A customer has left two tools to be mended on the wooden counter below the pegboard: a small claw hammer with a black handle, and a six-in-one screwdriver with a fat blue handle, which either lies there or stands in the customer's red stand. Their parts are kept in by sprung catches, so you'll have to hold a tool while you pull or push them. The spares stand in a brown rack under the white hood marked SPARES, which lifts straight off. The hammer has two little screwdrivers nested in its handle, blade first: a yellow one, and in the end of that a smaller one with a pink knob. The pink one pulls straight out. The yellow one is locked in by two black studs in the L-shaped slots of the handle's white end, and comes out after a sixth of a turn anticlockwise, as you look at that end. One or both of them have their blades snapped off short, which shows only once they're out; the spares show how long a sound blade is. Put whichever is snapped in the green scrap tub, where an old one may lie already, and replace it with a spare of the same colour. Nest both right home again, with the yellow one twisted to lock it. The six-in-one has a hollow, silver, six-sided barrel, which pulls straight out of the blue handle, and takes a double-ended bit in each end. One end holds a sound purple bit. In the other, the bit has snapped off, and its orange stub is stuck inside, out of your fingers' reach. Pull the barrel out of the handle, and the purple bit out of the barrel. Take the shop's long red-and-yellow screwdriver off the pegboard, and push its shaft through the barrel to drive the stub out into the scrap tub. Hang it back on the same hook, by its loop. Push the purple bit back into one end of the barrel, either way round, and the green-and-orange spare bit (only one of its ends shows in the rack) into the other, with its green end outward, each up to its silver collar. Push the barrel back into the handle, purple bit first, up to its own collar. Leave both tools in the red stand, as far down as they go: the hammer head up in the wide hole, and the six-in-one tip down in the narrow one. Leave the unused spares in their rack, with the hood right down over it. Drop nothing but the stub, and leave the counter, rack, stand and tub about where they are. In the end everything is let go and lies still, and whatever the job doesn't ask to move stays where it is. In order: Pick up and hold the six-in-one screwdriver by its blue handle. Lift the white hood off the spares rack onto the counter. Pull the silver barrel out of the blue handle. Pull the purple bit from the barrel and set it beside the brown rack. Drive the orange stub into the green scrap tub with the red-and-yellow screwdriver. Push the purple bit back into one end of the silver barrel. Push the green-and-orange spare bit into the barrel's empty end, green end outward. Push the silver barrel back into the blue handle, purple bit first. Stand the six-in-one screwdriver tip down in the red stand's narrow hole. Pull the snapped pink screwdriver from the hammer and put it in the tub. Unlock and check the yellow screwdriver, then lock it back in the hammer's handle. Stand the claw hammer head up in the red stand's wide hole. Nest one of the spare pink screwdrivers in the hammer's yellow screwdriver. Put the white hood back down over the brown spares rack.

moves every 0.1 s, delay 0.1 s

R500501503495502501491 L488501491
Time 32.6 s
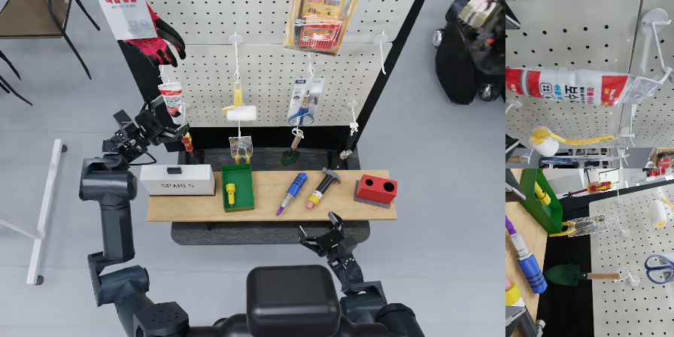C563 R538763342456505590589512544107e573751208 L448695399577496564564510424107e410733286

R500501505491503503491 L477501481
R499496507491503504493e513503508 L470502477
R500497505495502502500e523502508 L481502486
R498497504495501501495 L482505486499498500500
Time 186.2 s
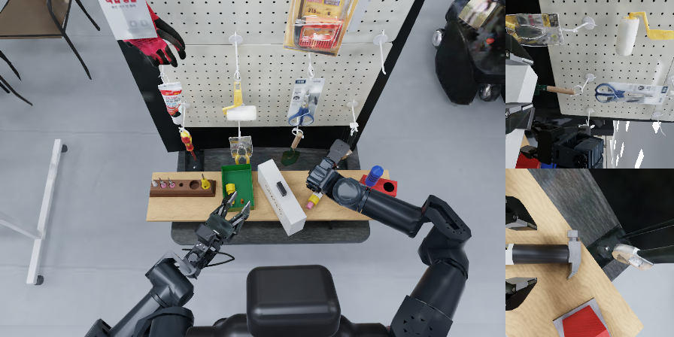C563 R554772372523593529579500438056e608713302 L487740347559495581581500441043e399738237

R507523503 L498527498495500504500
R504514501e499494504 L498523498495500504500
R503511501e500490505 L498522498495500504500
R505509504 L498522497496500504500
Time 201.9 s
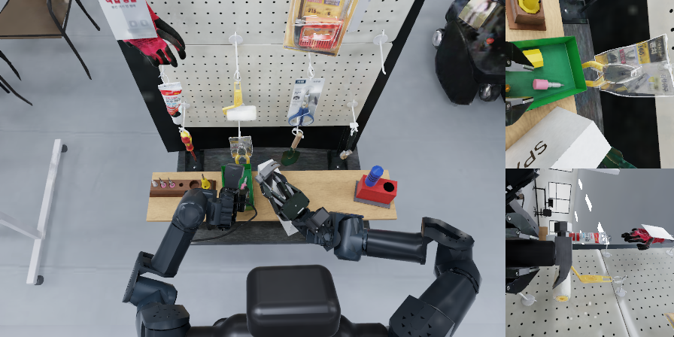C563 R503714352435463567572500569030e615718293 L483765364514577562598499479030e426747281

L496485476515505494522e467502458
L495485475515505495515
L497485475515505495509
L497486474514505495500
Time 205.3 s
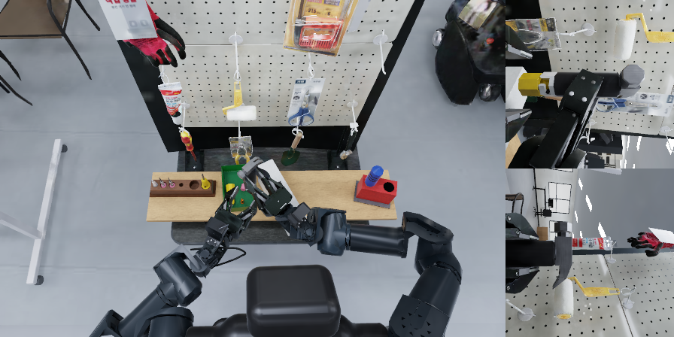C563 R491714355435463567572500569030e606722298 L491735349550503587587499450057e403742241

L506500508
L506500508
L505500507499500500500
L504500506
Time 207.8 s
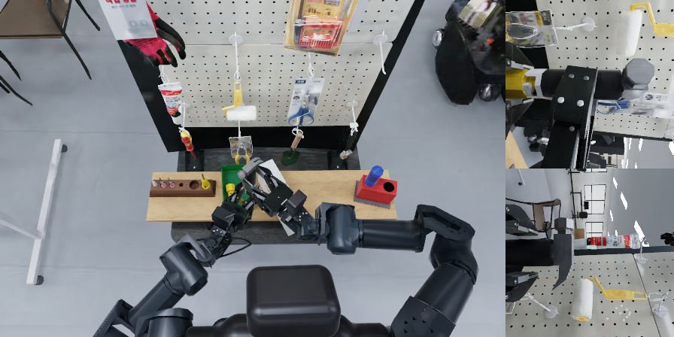C563 R491715356431492572572501570044e612710300 L494736355550504586586499450030e407746248

R500498498488499487500
R500497498488499488500e501477507
R501499499487499487500
R500497500488499487500
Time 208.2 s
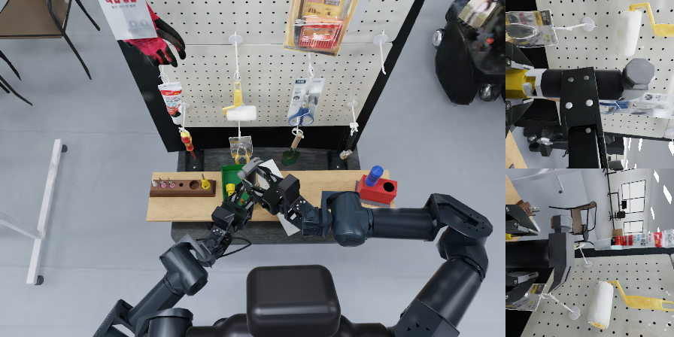C563 R491716355431521569571502570044e614699303 L494735355550504586586499450030e407746248

R499496501489499488500
R501498502488500488500
R501498502493500492460
R500496503500500498460
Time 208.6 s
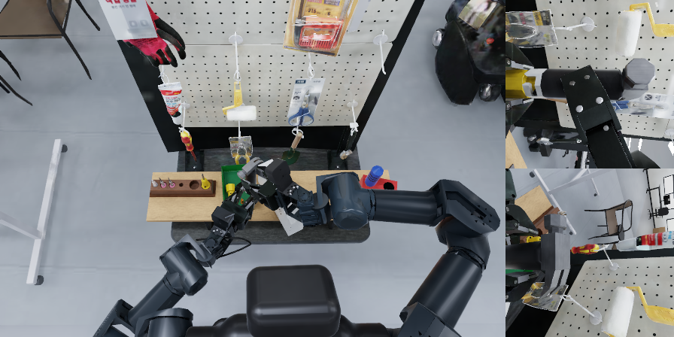C563 R491716355436544563571502571037e611689307 L494735355550504586587499450030e407746248

R501502500500500500470
R500503499499500500471
R500503499499500500471
R500503499499500500471
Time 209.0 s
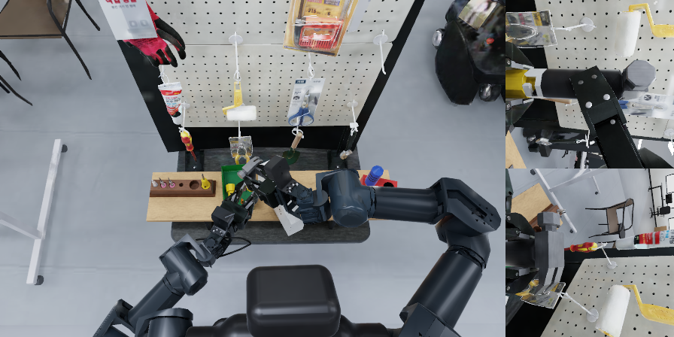C563 R491715355436544563571502570030e610688307 L494735356550504586587499450030e407745248

R500503499
R500503499
R500503499
R500503499
R500503499
R500502499
R499502499
R499502499
R499502499
R499502499
R499502499
R499501498500492499490 L501499500500508500490
R499501498500484500490 L501499499500515499490
R499499499500482500490 L501497500501518499490
R500500499500483500490 L501498500501518499490
R499499499500483500490 L500497500501517500490
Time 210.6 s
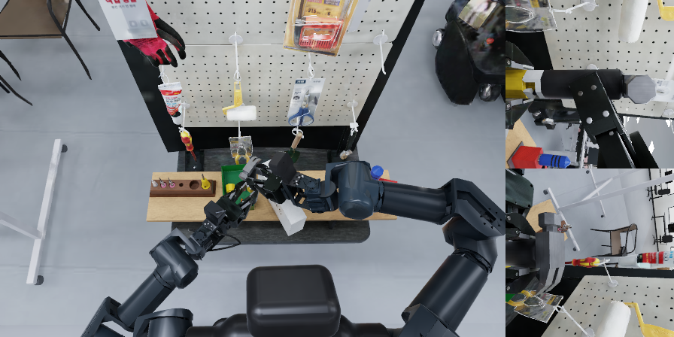C563 R491716355425545548554502584030e613687305 L495736355567504574574497433030e402741250

R500499499500482500490 L500497500501517500490
R500499500500482500490 L500496501501518499490
R500500500500483500490 L500498501501517499490
R500500501500491500490e498504502 L499504502501509500490
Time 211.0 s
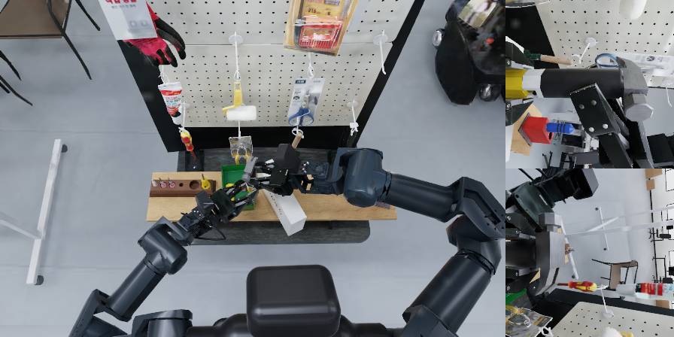C563 R491716354414545526530502596030e614686304 L496736354585503553553497415030e399738254

Re499505501 L498509502
L499522501
R500497501 L498533501
R499495501 L497541501497499501490
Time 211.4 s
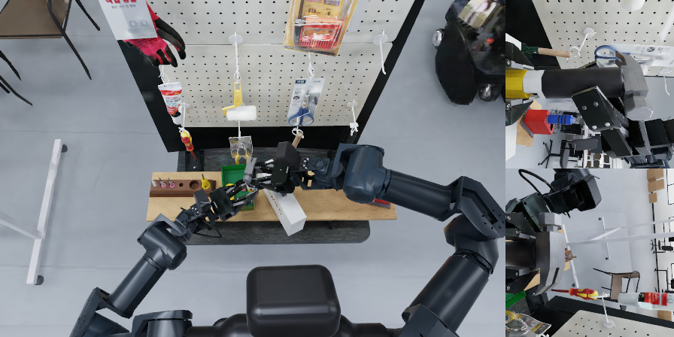C563 R491717354414545521525502597030e614687304 L496739354588500548548499412030e400739256

R499493501 L497538501497499501490
R500497501 L498528501
R500497501 L498518501
R500497501 L498515501
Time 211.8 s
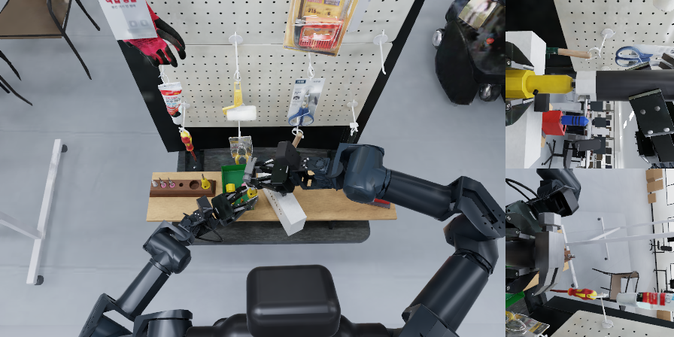C563 R491717354413545521525502597030e614687304 L495751354587501548548498413030e403742254

R500497501 L498515500
R500497501 L499517500
R500497501 L499515500
L498513500
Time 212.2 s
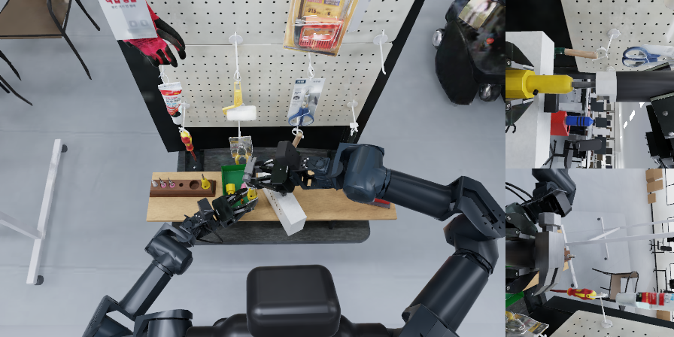C563 R491716354413545521525502597030e614687304 L495755354587501549549498413030e405743254

L498512500
L498512500
L499512500
L499510500
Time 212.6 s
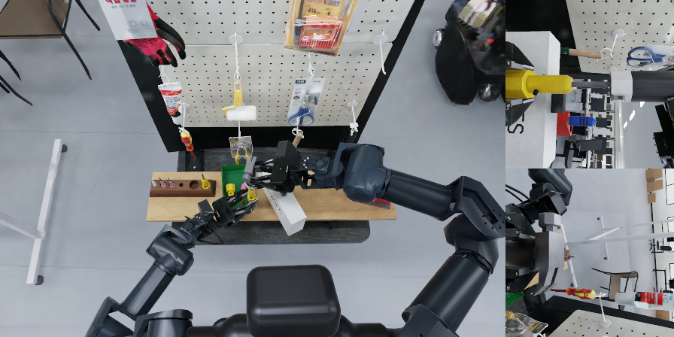C563 R491716354413545522525502597030e614687304 L495758354587501549549498413030e406744253

L499506500
L498504500
L498504500
L498504500
L498504501
L498503501
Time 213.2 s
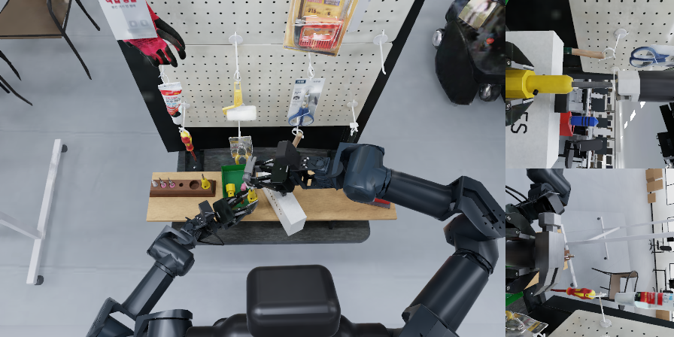C563 R491716354413545522525502597030e614687304 L495759354587502549549498413030e406745253

L499502501
hold
hold
hold
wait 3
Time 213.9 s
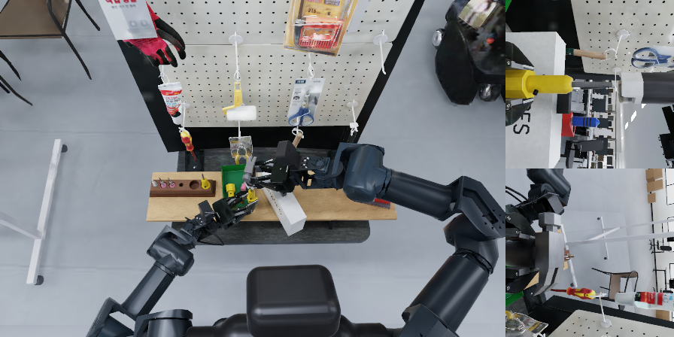C563 R491716354413545522525502597030e614687304 L495760354587502549549497413030e406744253

hold
L500497500501498501490
L500494499502497501490
L500494498
L500495498
L500493499
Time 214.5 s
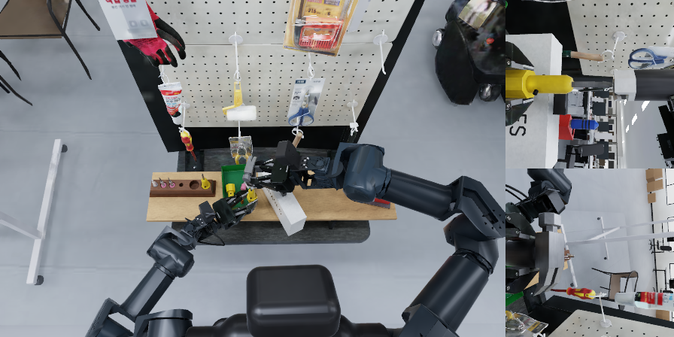C563 R491716354413545522525502597030e614687304 L495758354586502551551500414030e405744252

L500493499
L500494500
L500493500
L500493500
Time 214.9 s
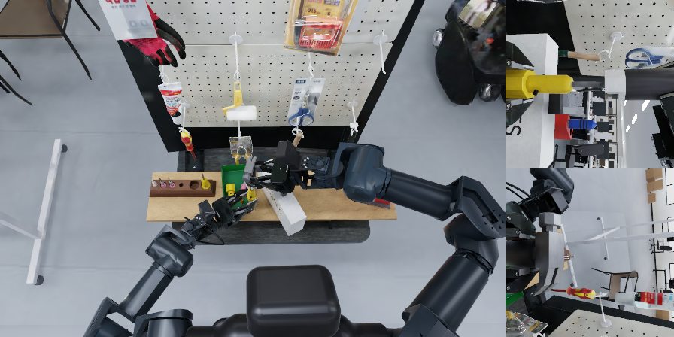C563 R491716354413545522525502597030e614687304 L495756354586503551551499414030e405743252

R500503500 L500492500
R500506500 L500492500
R500508500 L500493500
R500509499 L500493501
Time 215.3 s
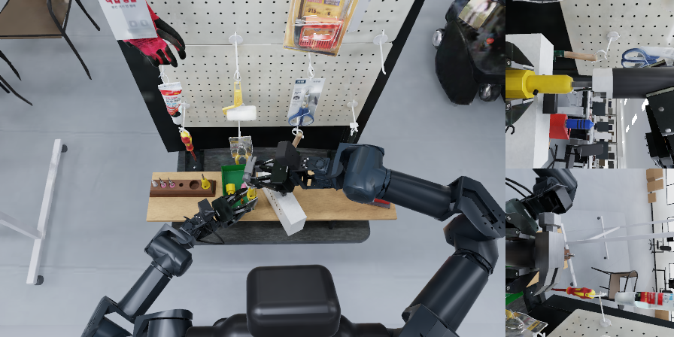C563 R491717354413544522525501597030e614687304 L495753354586503551551499414030e404743253

R500509499 L500492500
R500509499 L500492500
R500509499 L500492500
R500509499 L500492500
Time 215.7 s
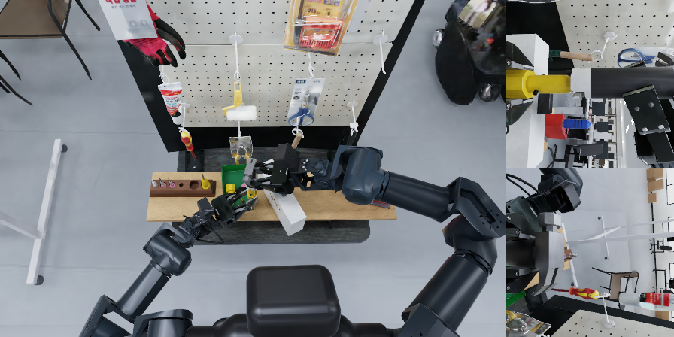C563 R491719354413545522525501597030e614688304 L495751354586503551551499414030e403742253

R500509499 L500492500
R500509499 L501492500
R500509500 L501492500
R500508500 L500492500
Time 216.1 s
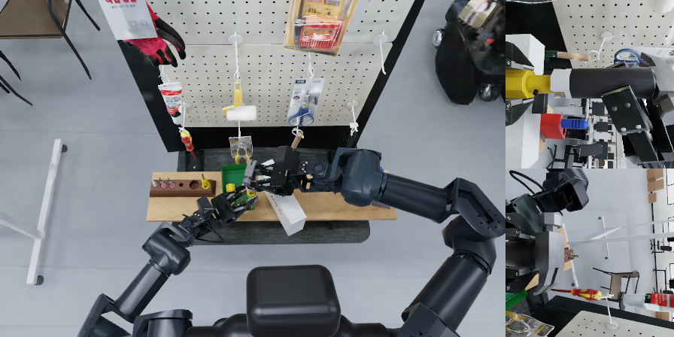C563 R491722354413545522525501597030e614690304 L495748354586503551551499414030e402741253

R500509499 L500492500
R500510500 L501491500
R501511499 L501490500
R501512498 L502489500
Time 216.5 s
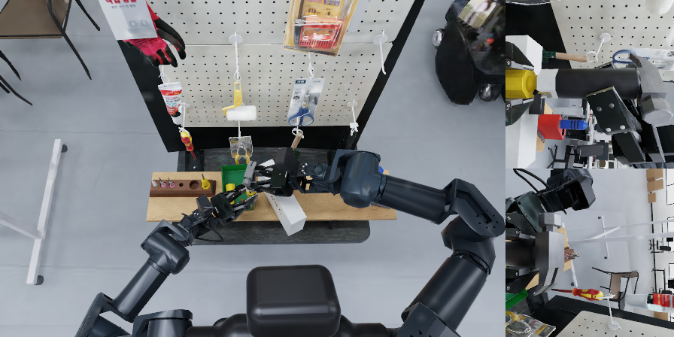C563 R491724354413544522525501597030e614691304 L495746355586503551551499414030e401740254

R501511498498500499490 L501490501502500499490
R502511497 L502490501
R501509498 L501492500
R501508498 L501492500
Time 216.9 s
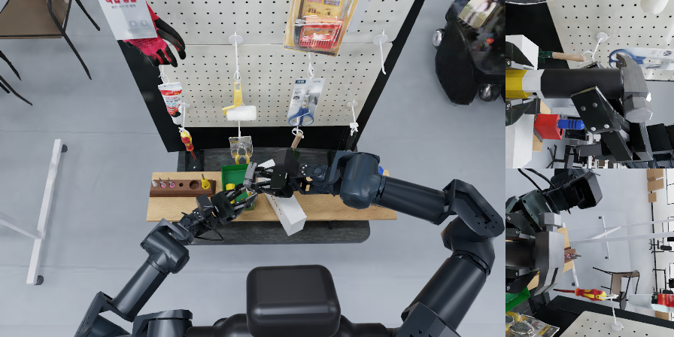C563 R491725354413544522525501597030e614691304 L495745355586503551551499414030e401740254

R501509497 L501492500
R501509497 L501492500
R501509497 L501492500
R501509497 L501492500
R501510497 L501493500
R501510497 L501494499
R501511497 L502495499
R500500500500500500490 L500500500500500500490
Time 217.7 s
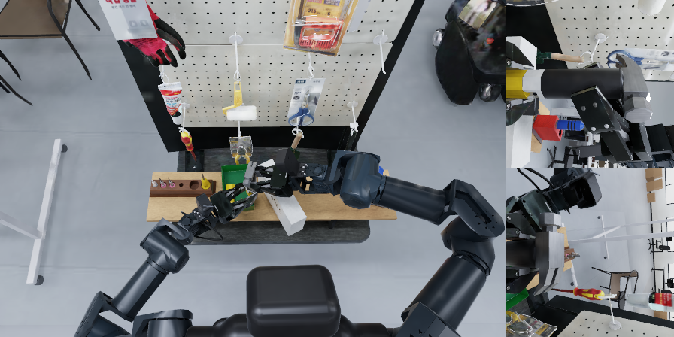C563 R491724355413544522525501597030e614691304 L495744355586503552552500414030e401740254

hold
hold
R501504499 L501503499
R501504499 L501503499
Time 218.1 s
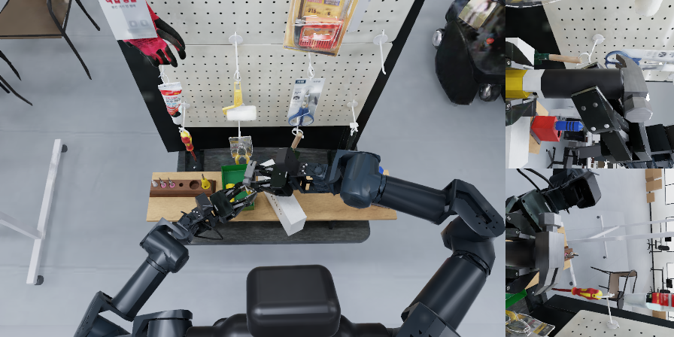C563 R491723355413543523525500597030e614691304 L495743355585502552552500415030e401740254

R501507499498508499490 L501500500500493500490
R502510498498515499490 L500497501501485500490
R502513495497509498490 L501500497500491500490
R501513495497509499490 L501500497500491499490
R501511498497515499490 L500499500501484500490
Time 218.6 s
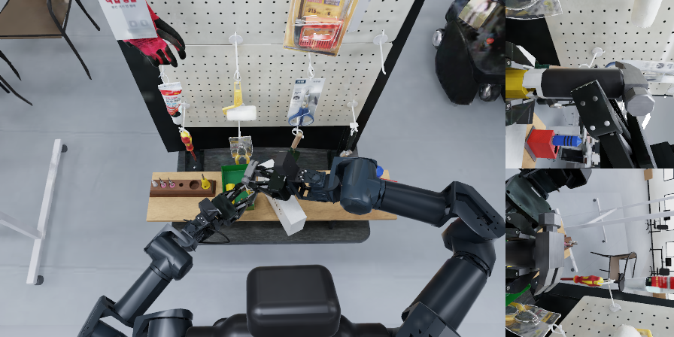C563 R491723356417543536540500591030e614692304 L494743356576502565565501424030e402741251

R502512496497517498490 L501500498500482500490
R502512496497517498490 L501500498500483499490
R501512496497517499490 L501500498500483499490
R501512496497517499490 L501500499500483500490
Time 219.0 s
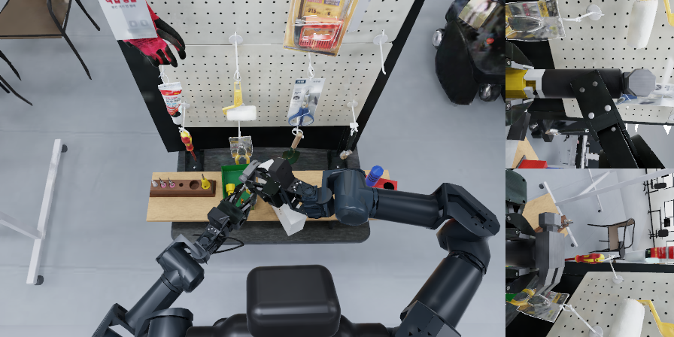C563 R491723356429543556563501578030e612694305 L494743357557501582582501443030e407745246

R501512496497509498490 L501500498501490500490
R501512495497501498490e498510500 L502500498
R500511496e499509499
R500511497
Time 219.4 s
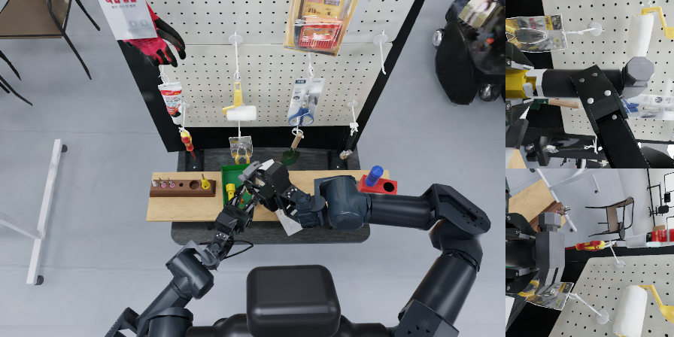C563 R491723356437543564571501570030e610697306 L494743356547501589588501453030e411749244

R500511497
R500511497
R500511497
R500511497
R500508498498500499490 L501501499500500500521
R501505499499500500490 L501503499499500500521
R501504499 L492505486499500501517
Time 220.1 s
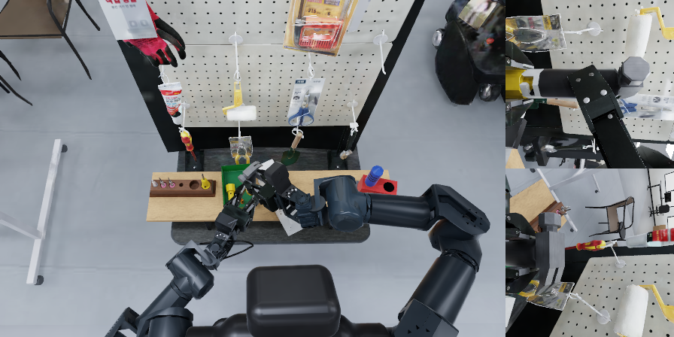C563 R491723356437544564572502570030e610697306 L494741356547500588588501453038e411748243

L483512475498500502505
L481516472497499502500
L474521486497496502492
L468526498497495503492
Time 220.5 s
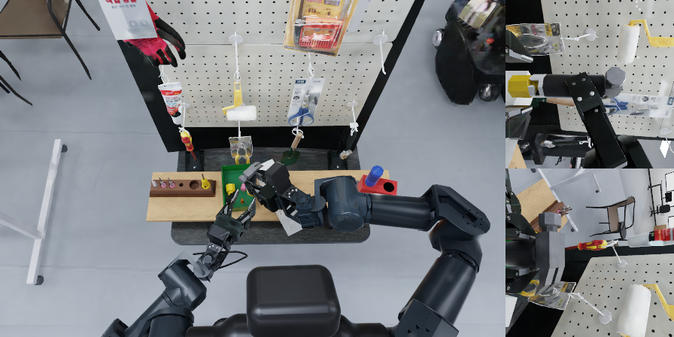C563 R492724356437544564572502570030e610698306 L488740348546498589589500454048e405744236

L467528503497494503494
L467528505497494502489
L466529507496493502491
L467528507496493503494
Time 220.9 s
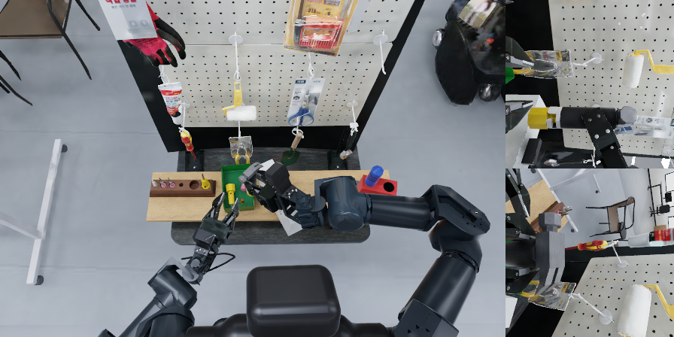C563 R492724356437544564572502570030e610698306 L476745350539498592592500461036e402740231

L467527506497494503489
L465528507497494502490
L467528506497493502494
L467527506497493502500
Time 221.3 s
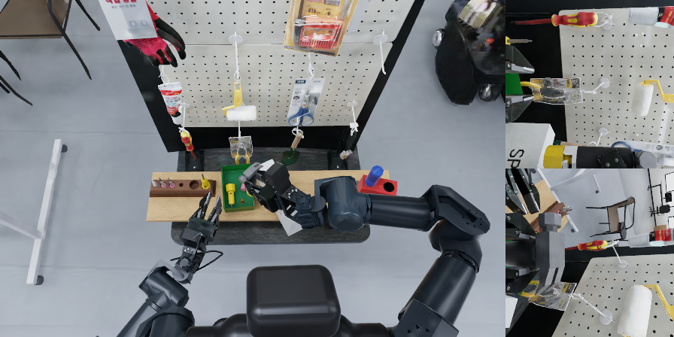C563 R492724356437544564572502570030e610698306 L463751353531498595595500469025e402739229

L466527506497493502500
L467527506497494502500
L467527505497494502500
L465528506497493501500
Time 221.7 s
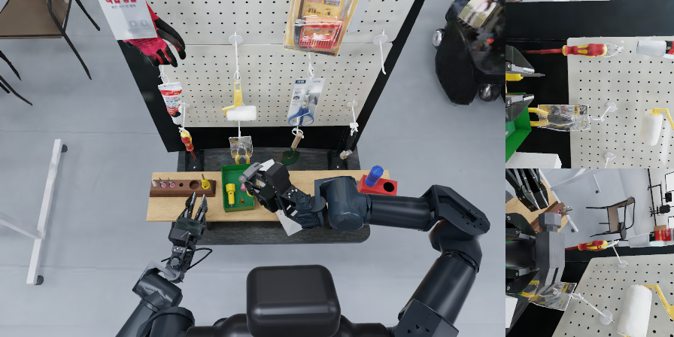C563 R492724356437544564572502570030e610698306 L450756356523498597597500477024e402739228

L467527505497493501500
L467527506497494502500
L467525507497494502500
L469525506497494501500
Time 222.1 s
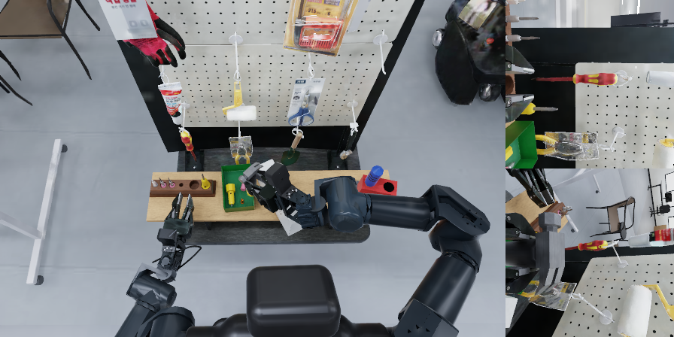C563 R492724356437544564572502570030e610698306 L438763359514498599599500486024e404740227

L481519502497496501500
L485520502497496501500
L485521503497497501500
L487522503497497502500
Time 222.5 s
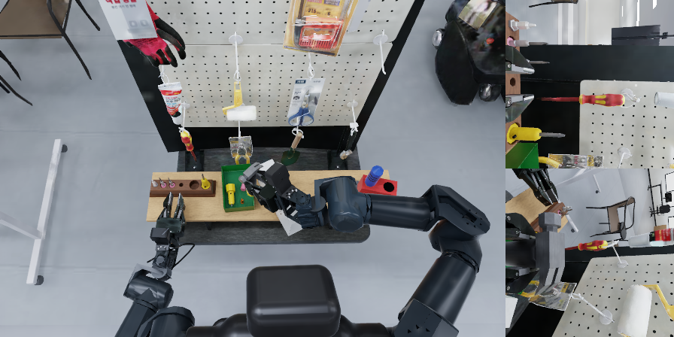C563 R492724356437544564572502570030e610698306 L430766361509498600600499491024e405742228

L489520502497497502500
L491518501497498501500
L492517500497498501500
L493517500497498501500
